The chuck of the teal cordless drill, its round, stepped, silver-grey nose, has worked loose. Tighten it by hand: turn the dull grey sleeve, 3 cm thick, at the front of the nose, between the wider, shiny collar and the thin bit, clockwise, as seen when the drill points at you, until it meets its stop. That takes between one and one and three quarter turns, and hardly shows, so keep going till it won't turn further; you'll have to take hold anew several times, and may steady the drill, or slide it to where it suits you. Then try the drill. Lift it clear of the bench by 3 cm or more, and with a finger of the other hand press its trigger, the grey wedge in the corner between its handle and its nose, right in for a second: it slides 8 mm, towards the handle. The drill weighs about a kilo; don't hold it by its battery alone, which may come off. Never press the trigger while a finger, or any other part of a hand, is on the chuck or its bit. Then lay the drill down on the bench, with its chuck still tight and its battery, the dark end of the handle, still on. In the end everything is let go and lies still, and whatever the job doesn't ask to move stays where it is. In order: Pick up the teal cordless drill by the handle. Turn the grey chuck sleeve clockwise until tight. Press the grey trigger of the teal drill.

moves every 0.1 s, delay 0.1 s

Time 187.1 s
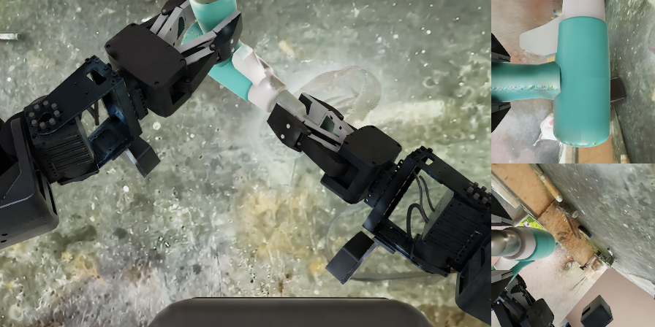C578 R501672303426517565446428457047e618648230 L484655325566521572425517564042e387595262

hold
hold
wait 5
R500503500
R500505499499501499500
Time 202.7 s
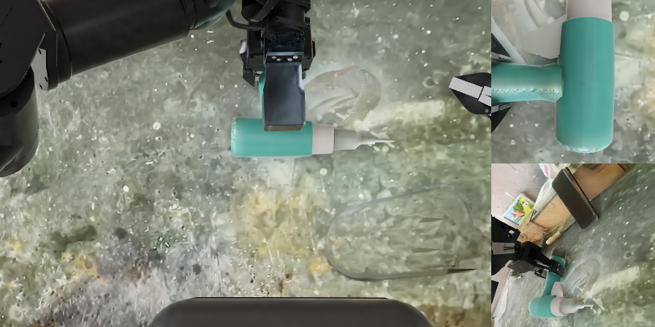C578 R548665306435555553466541415000e592676204 L497712326492600495400492500041e438626287

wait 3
L500500500500500500517
L500500500500500500517
L500500500500500500515
hold
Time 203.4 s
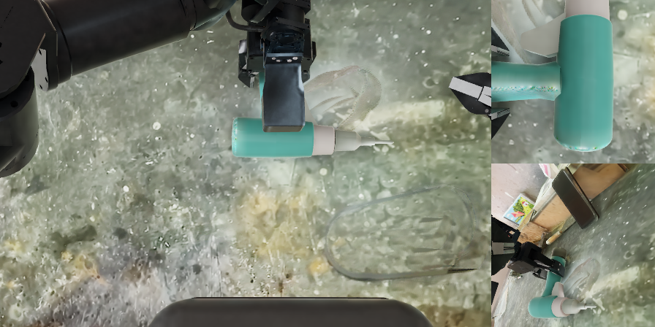C578 R548665306435555553466541415000e592676204 L496712325491599494400491500057e438626287

hold
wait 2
L500486501
L500472501
L501453503
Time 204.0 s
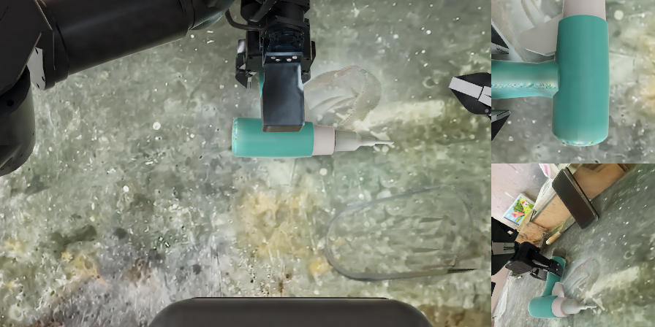C578 R548665306435555553466541415000e592676204 L496708325491599494400491500057e436623287

L501443503
L502448504e489483501
L502457504e492488500
L503477501
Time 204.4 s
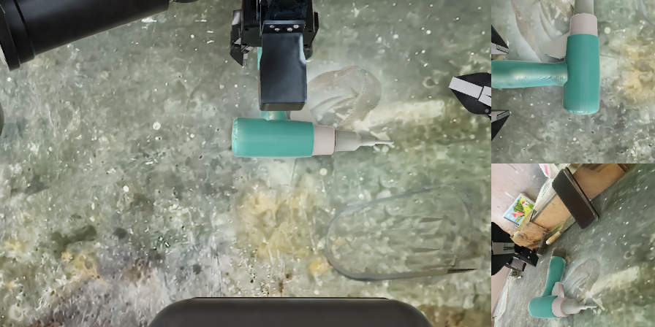C578 R548665306435555553466541415000e592676204 L496688325491599494400491500057e432617288

L502491502
hold
hold
hold
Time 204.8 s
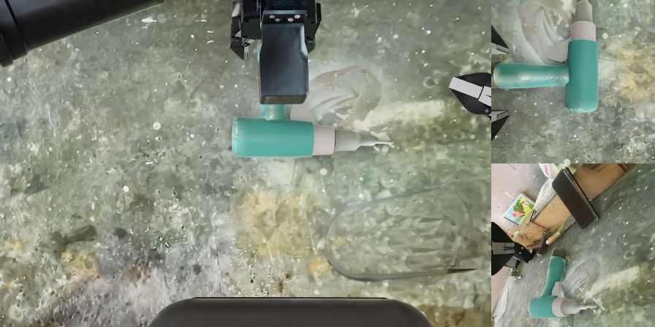C578 R548665306435555553466541415000e592676204 L496686325491599494400491500057e431616288

hold
hold
hold
hold
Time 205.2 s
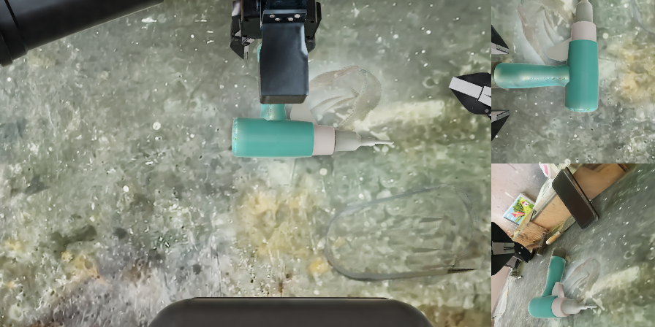C578 R548665306435555553466541415000e592676204 L496686326491599494400491500057e431616288

hold
hold
hold
hold
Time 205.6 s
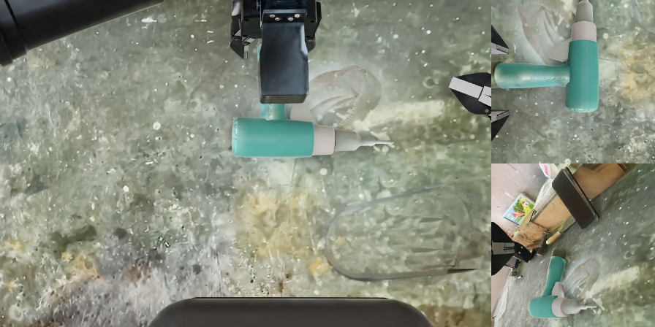C578 R548665306435555553466541415000e592676204 L496686326491599494400491500057e431616288

hold
hold
hold
hold
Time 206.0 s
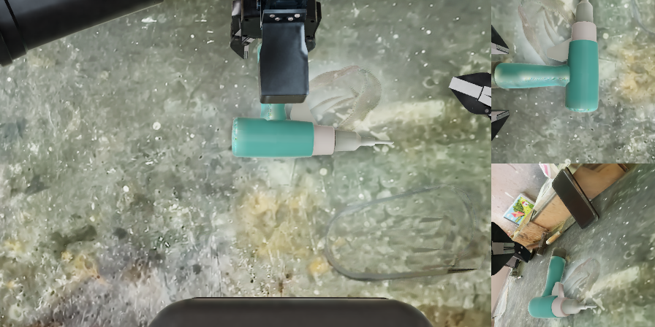C578 R548665306435555553466541415000e592676204 L496686326491599494400491500057e431616288

done
